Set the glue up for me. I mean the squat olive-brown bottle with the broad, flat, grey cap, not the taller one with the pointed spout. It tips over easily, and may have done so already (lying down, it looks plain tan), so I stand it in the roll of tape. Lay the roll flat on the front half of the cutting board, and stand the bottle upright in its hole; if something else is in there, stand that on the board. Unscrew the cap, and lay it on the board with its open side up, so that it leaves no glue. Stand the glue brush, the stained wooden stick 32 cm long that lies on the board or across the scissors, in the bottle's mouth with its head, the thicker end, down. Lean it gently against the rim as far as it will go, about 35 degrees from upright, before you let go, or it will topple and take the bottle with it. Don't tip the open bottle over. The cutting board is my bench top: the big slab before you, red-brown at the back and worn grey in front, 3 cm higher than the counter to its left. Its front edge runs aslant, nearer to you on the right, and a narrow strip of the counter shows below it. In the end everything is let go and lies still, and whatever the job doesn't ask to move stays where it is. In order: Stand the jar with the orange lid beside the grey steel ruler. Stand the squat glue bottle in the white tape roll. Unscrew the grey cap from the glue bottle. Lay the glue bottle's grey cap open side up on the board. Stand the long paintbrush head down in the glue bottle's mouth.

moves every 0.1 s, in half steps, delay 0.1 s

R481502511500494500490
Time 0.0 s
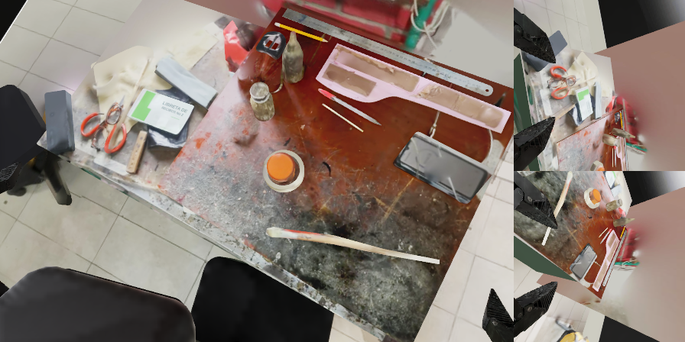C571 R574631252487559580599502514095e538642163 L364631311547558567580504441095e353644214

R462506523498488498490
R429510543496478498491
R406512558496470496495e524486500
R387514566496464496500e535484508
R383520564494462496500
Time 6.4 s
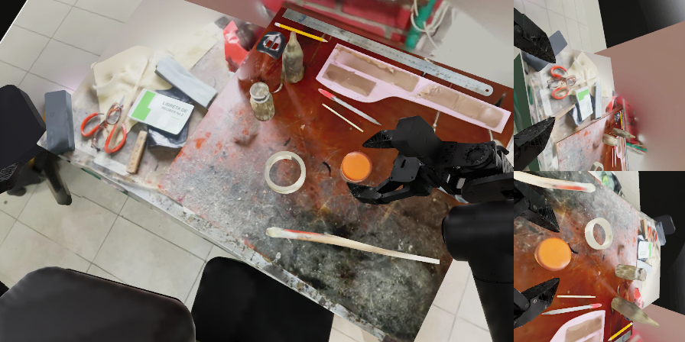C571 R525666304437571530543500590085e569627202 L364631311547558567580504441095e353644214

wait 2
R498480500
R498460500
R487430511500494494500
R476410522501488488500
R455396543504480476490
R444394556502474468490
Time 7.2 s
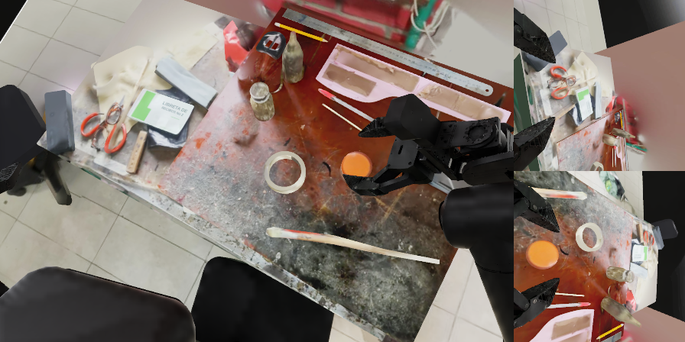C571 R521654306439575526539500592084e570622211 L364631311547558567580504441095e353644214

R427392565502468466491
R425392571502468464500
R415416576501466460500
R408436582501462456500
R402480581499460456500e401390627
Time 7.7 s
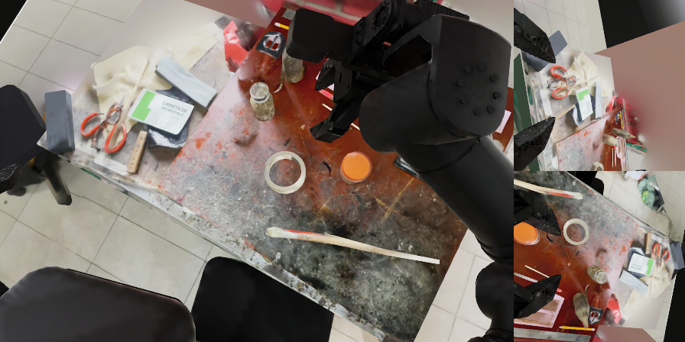C571 R502633323465593508508494600075e559601249 L364631311547558567580504441095e353644214

R402512581499462456500e384404608
R419536571497466458500
R423544563497470462500
R441540544498478472500
R454528529497484480500e422468529
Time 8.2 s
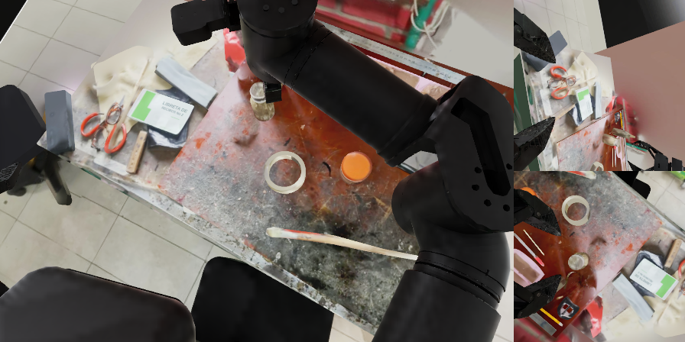C571 R484640339494600501480498598075e536587269 L364631311547558567580504441095e353644214

R479512515499492490500e461472513
R495498508
hold
hold
hold
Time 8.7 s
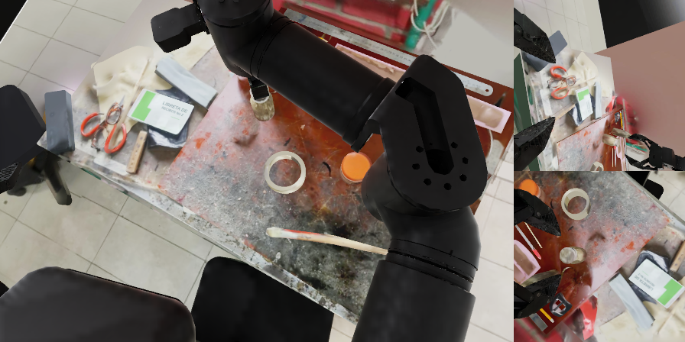C571 R480642342501600501475500597075e528584272 L364631311547558567580504441095e353644214

R500522500
R500546500
R502562496
R502562496e502514498
R502548496e502504500
R508534499
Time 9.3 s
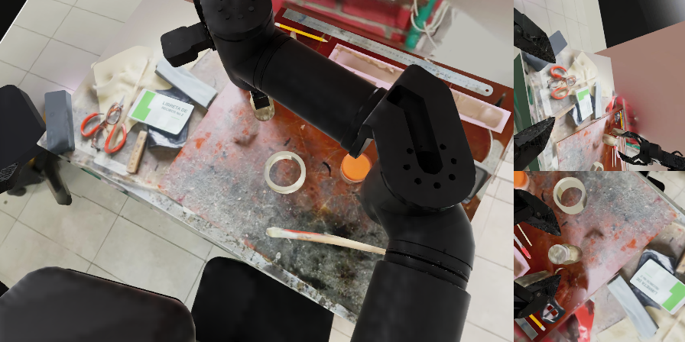C571 R479654342500600500475500597075e528587272 L364631311547558567580504441095e353644214

R504516500500500500460
R502510498498500500460
R504504498498500500460
R502504498500500500460e502492500
R500504498500500500460
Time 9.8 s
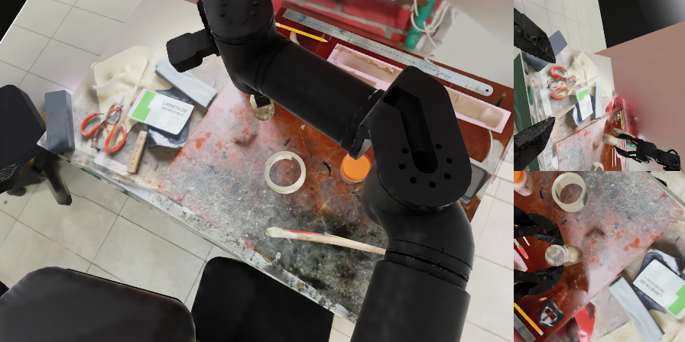C571 R480656342500600501474499597040e528587272 L364631311547558567580504441095e353644214

R502502498498502500460
R502504498498502500460
R502504496
R502504496
R502504498
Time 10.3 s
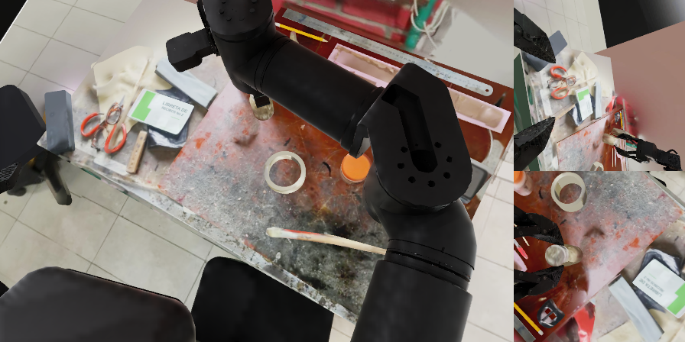C571 R480656342500600501475499597040e527586272 L364631311547558567580504441095e353644214

R502504498
R502502498
R502502498
R502504498
R502504498
R502504498
R502502498
R502480498 L522504500500508498487
R502456498500502500490 L544506499500516496487
R508430476502506500490 L584512500501528490489
R515418453502510500490 L610514500501538488494e506504500
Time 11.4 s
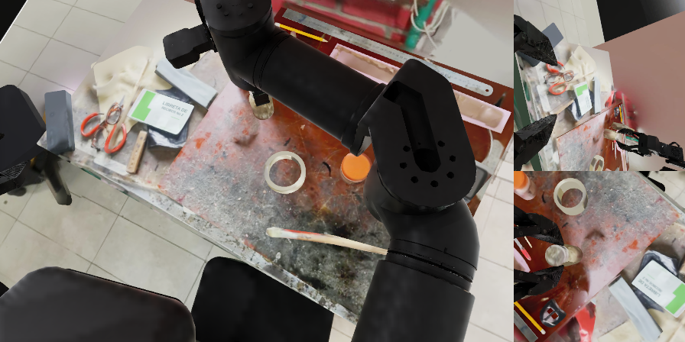C571 R480651341501600500476501597040e529584272 L370632311553557563576502435086e354645215

R520440439502508500490 L630516499501546486500e502502504
R522466439502506500490e554462476 L629520497501546488500
R526488414500508502490e564468466 L637524497501548486500
R537490398502512500490 L640522498501548486500
R538500384500512498490 L640524498501548486500e495502540
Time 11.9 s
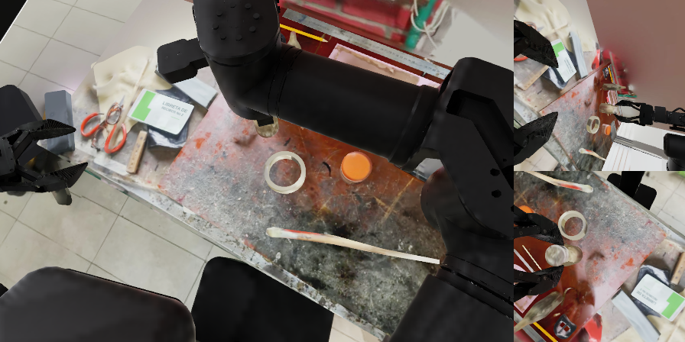C571 R485642323500600500484500599040e541576266 L402636310579548537544496410082e355647219

R536508382500512500490 L638526498501548484500e493500550
R524520415502508500490 L635534495499548486500
R515530451 L637534495501548486500
R508522478 L637536497501548486500
R505508492 L635538497501548486500
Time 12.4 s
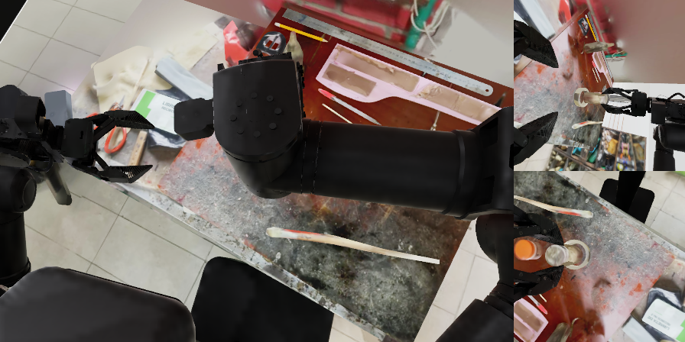C571 R491646302501600500491500600040e553577259 L437644309593537501503495400082e357649234

L635540497501548486500
Re500488498 L635540497501548486500
Re500486498 L628536499501544488500
R502496502 L620532498501542488500
R502496502 L592522500501532490500
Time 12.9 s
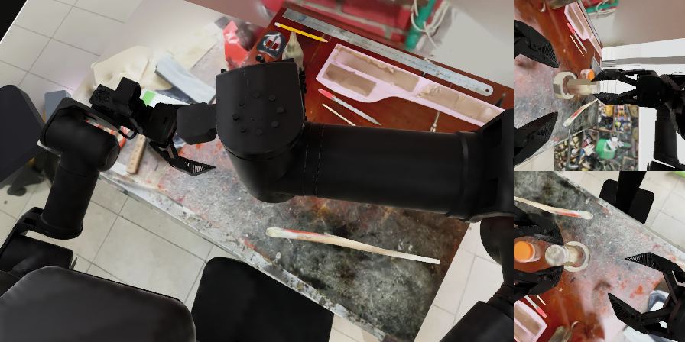C571 R491647302501600500492500600040e553576259 L471655308589525461460499408082e372651257

L568516503500522494500e546484561
L534508502500512498500e513484537
L510506503
hold
hold
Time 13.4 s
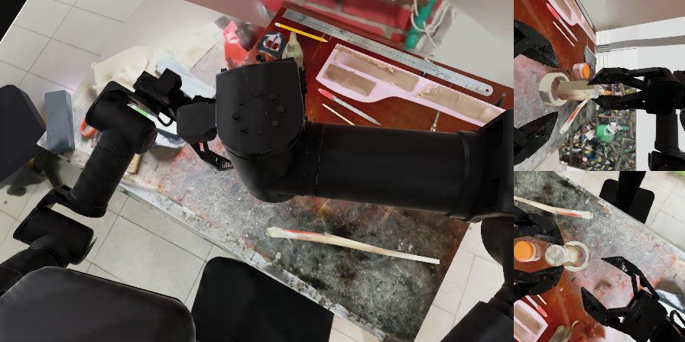C571 R491647302501600500492500600040e553576259 L480657309585522452451500413082e381650266

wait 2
R498514496500500496490 L515506489
R496530494503500490490 L531514480
R494538494503500492490 L550520469
R494540494 L557522466
R498532496 L550520467e510506495
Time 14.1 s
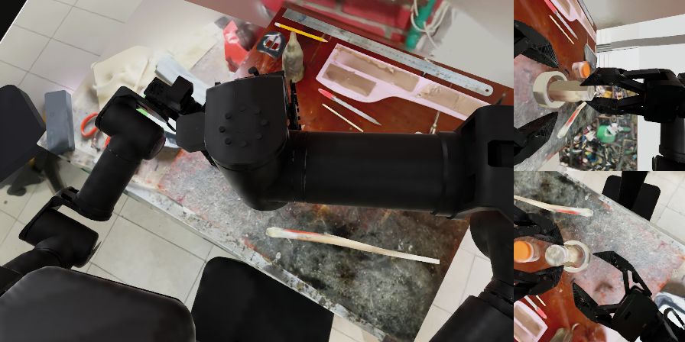C571 R491651301505600502492498600040e551577261 L486660305585523452451500413082e383651265

R498526496 L542516473e506502496
R498514500 L529514480
R498506498 L525508486
L517504491500500500460
L508502497500500500460
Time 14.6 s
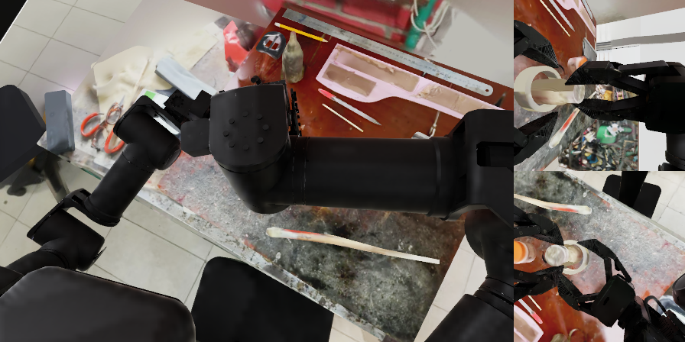C571 R491655301505600502492499600040e551580261 L495663300585523452450500413077e385652264

L504500500500498500460
L502500500500498500460
L502500498500500500460
L502498498500500498460
L502498498500500498460
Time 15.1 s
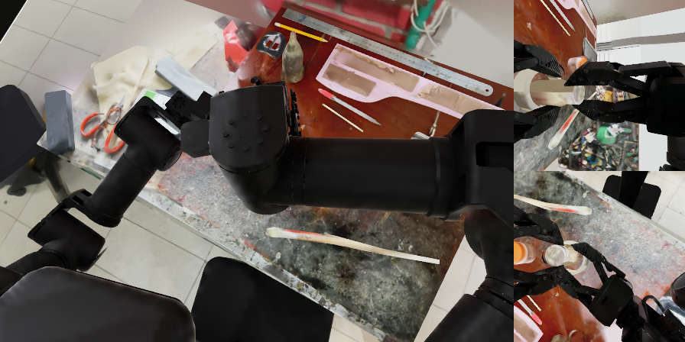C571 R491655301505600502492499600040e551580261 L495663300585523452451500413049e386652264

hold
hold
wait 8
R500500502500488500490
R500500502500476500490
R500500500500456500490 L502498496
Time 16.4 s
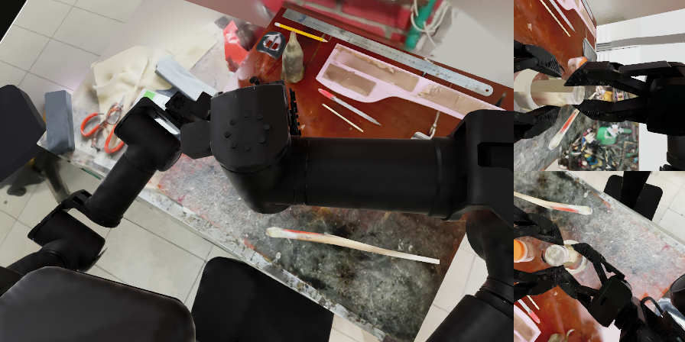C571 R491655301504600502485499599040e553579259 L495663300585523453452500412049e386652264

R500500500500442500490 L502498496
R504500498500424500490 L502498496
R508498501502414498490 L502498496
R512498505502410498490 L502498494
R513498509502410500490e521516479 L500498494
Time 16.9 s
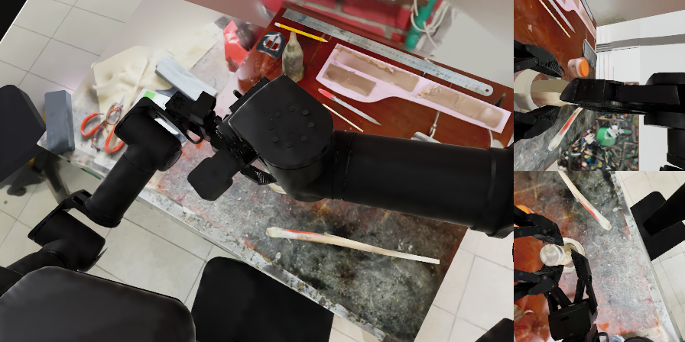C571 R489655299502600504423499564038e559577254 L495663301586523453452500412049e386652264

R513498513502410500463e511524493 L501498492
R511498513502408500463 L501500490
R511496517502408500466 L501500488
R507496519504408500468 L501500486
R505494520504420500471e464520534 L501498482
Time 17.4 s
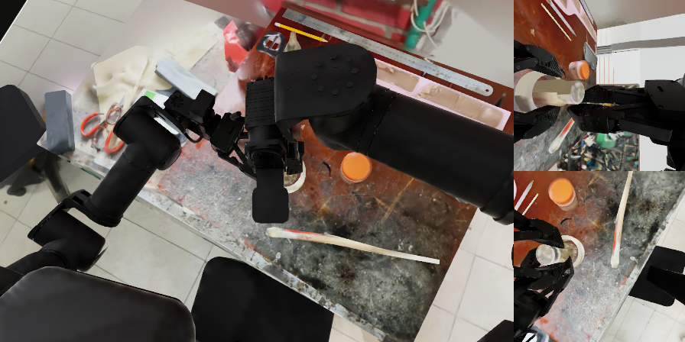C571 R490655298498600503400498493026e559579254 L495663302586523455454500411050e386652264

R499494520502434500476e461524535 L503498480500506500490
R493494516502456502486 L504500478500506500490
R493492514502470500500 L506500476498506500490
R499484512502484498500 L504502478498506500490
R499476512 L504502478498506500490
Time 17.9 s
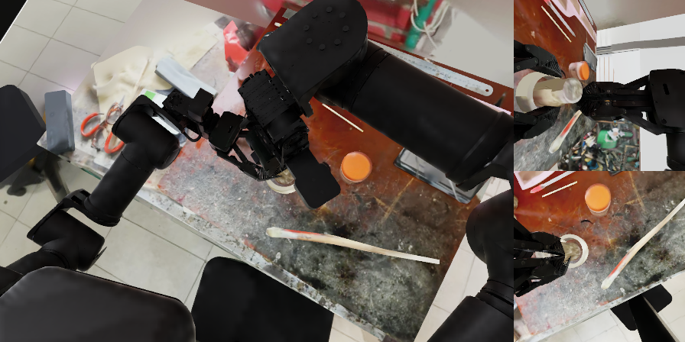C571 R490653300496600502415498447000e552581260 L494662303586523455454501411049e385652264

R501478512 L504504478498506500490
R503486512 L503506482498506502490
R503492508 L501506486
R503492508 L501506486
R503492508 L501506486
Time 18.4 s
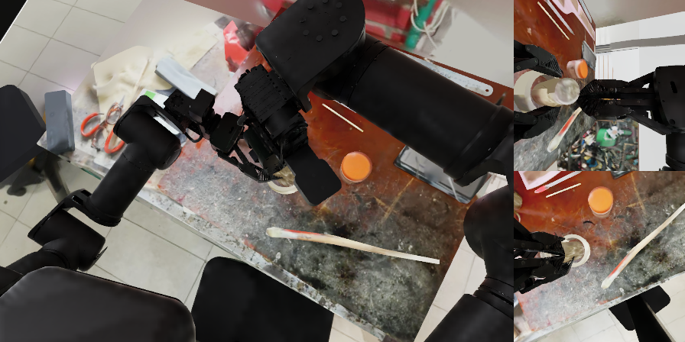C571 R490651300496600502416498445000e551579261 L495662301586522454452500412049e386652264

R503494508 L501506486
R503494508 L501506486
R503494508 L501506488
R503494508 L501506488
R503494508 L501506488
R503494508 L501506488
R503494508 L501506488
R503494508 L501506488
R502494504 L500502494
R502494498 L500498498
R502494498502502500540
R502496500502502500540
R502498500500502500540
R504498498500500500540
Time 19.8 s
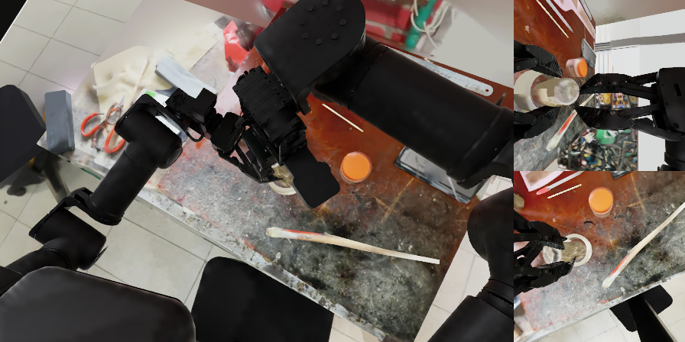C571 R489651300496600503416498446030e552579260 L495662301585522452451500413049e386652265

R504498498500500500540
R504500498500500500532
R504500500500512498519
R502500502498522498508
R504500504498536498500 Le487494507
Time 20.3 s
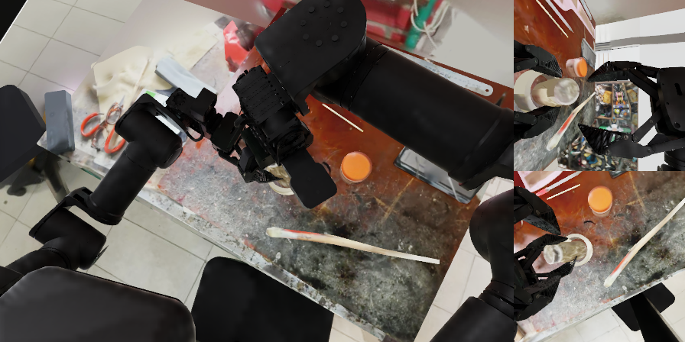C571 R489650300496600503412498452079e553579260 L495662301585522452451500413049e386651265

R504500506498548498500 Le487494507
R502498506496560498500
R501498508496566498500
R501498508496568498500
R502500506496568498500e515508489
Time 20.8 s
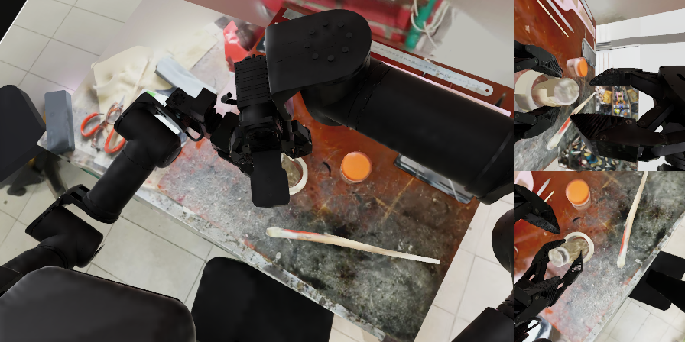C571 R487650304498600503400498505080e556577257 L495662301585523452451499413049e385651266

R500500504496560498500e509510493
R496502498494554500500
R498502498494540500500
R500502496496528500500
R500502494498514500500
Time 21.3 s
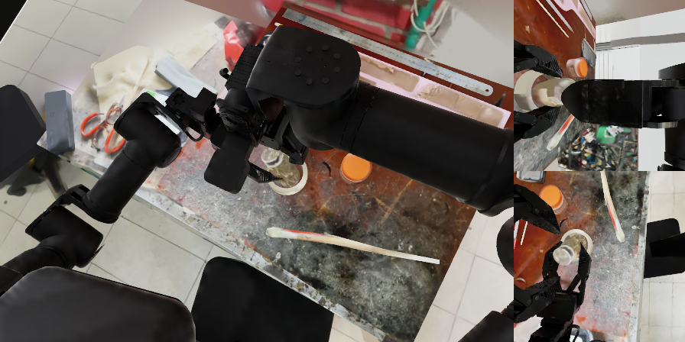C571 R487650306500600501412499547080e557578256 L495662301585523452451500413049e385651266

R501502492
R502500494
R504500496
R504500496
R504502496
R504502494
R504502494
R504502494
R504502496
R504502496
R504502496
R502502496
R504514494
R504526496
R504538494
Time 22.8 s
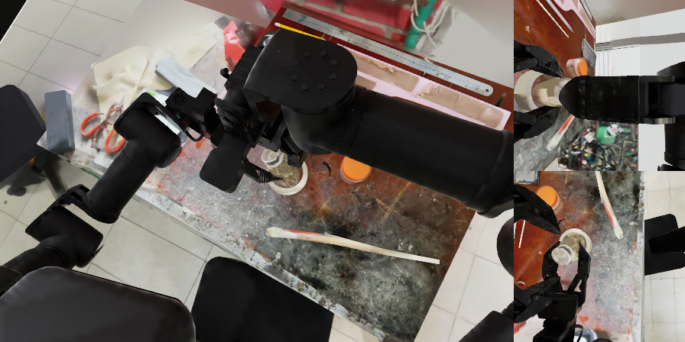C571 R487652306500600501412499548080e557579256 L495662301585523452451500413049e385651266

R502542494
R507530488498500500488
R513514483498500500488
R517502483500500500478 L500502498
R517498481500500498483 L502504496
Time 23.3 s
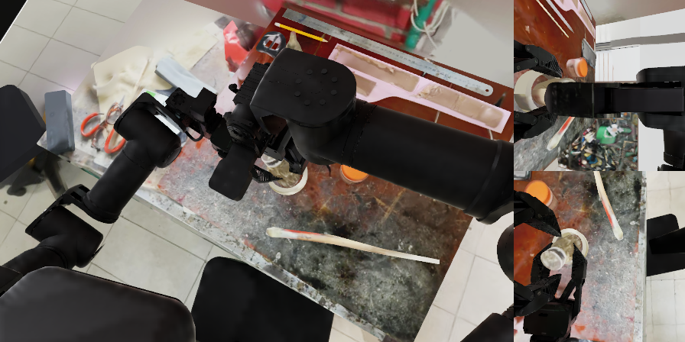C571 R488657303499600501412499548067e559581255 L495662301585523452451500413049e385651266

R517498481498500498479 L503504492
R523498480498500498485 L502506494
R521502485498502498460 L500506496
R519506489496502496460 L498508500e490498501
R515508493496502496460 L496508502e490496503
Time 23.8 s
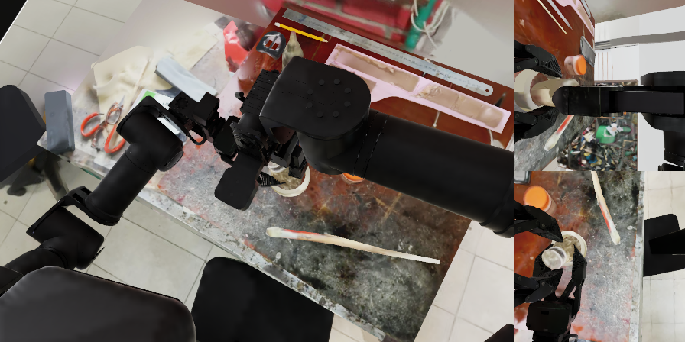C571 R489656301498600502412497547053e561580252 L496662299585522452450500413049e385651265

R515508493496502496460 L496508502
R514508495496502496460 L496506504
R514508495 L496506504
R514508495 L494506504
R514508495 L494506504
R514508495 L494506504
R514508495 L494506504
R514508495 L494506504
R514508495 L494506504
R514508495 L494506504
R514508495 L494506504
R514508495 L494506504
R514508495 L494506504
R514508495 L494506504
R508504497496502496514 L498502502
R502502498 L500500500
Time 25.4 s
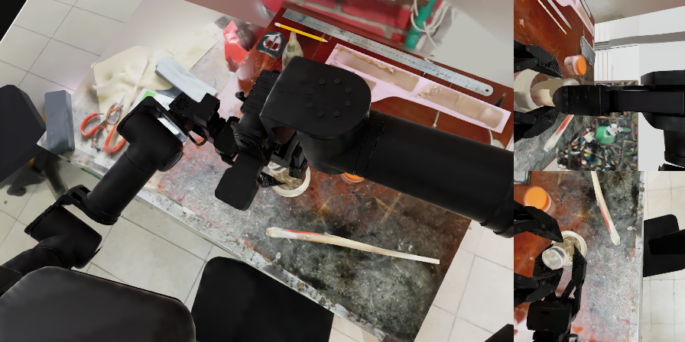C571 R490656301499600502412498547052e561580252 L497662299585522452451500413049e384651266

L498500500502500502519
R498500498500500500496 L498500500502500500519
R504498494500500500492 L498500500500500500517
R511498493500500500493 L500502500500498500508
R515498493
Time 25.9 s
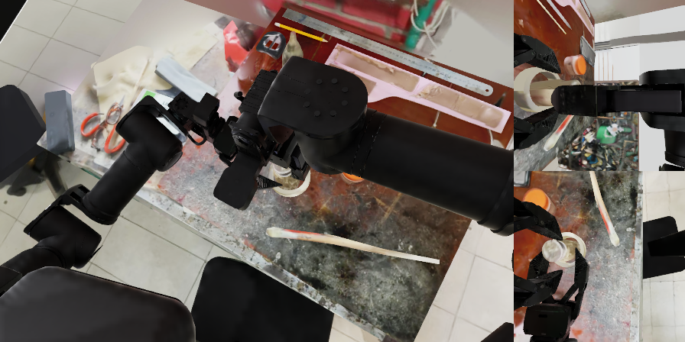C571 R491656300500600500412500548056e562580252 L497662298585522452451500413066e384651266

R517498491
R517498491500506500500 L498502502
R515500491500512500500
R515500491500518500500e509488489
R515500489500520500500e509488489
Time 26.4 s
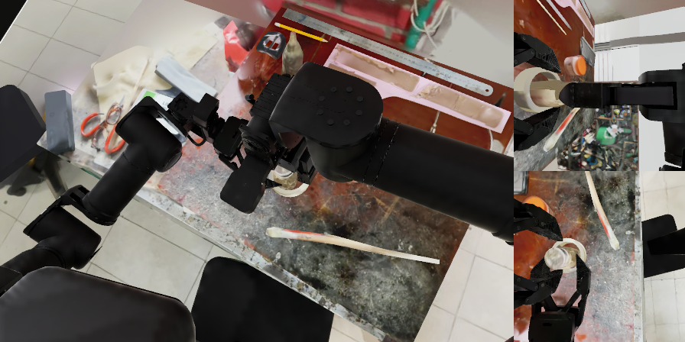C571 R494656298499600500416499555056e564580249 L497662299585522453451500413066e384651265

R512498495500532498500 L504502496
R506498496498544498500 L509504493
R500498496498558500500 L511502491
R496498494500568500500 L513502489
R494500494500566500500 L513502489
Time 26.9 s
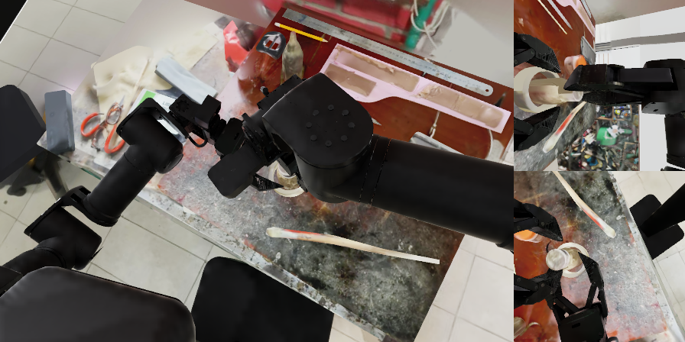C571 R496655298500600501450499587056e563580250 L498663298585523453452500413066e384651265

R493502491498562500500e474526528 L513502487
R492502493498546500500e478526525 L511500491
R489504491498532502500 L506500494e497496508
R492502493500516502500 L504500498e495494508
R494502496 L500500500
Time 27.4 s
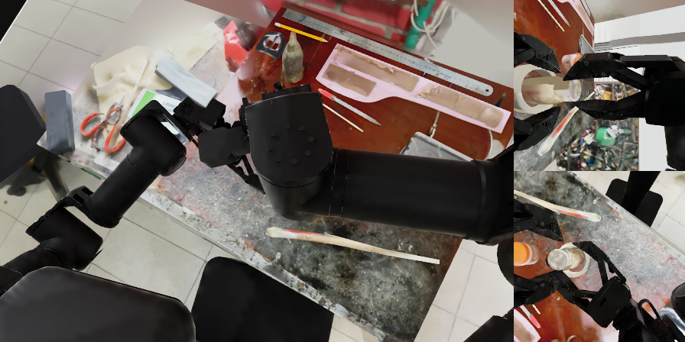C571 R496655298500600501485499599056e559583254 L500663296585522453452500413066e385651265

R496502496
hold
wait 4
R500506506 L498500506
R499510514 L495502514
R499508510 L495502512500502500460
